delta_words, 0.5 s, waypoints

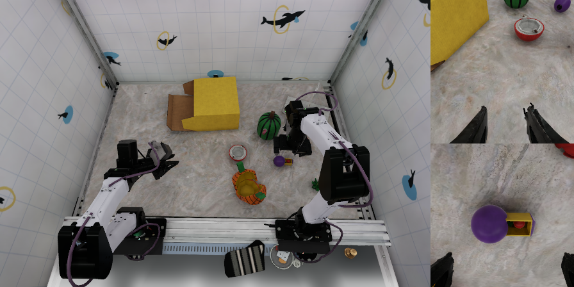R 266 853 442, 0 100 -1, 100 0 -8, 91. L -186 815 402, 74 50 45, 52 -1 -85, 32. Camera 946, -3 87 50, 100 3 0

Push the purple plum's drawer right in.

R left 5 down 25 away 5 ccw 1 open 1 L right 1 up 1 tipnear 1 close 1
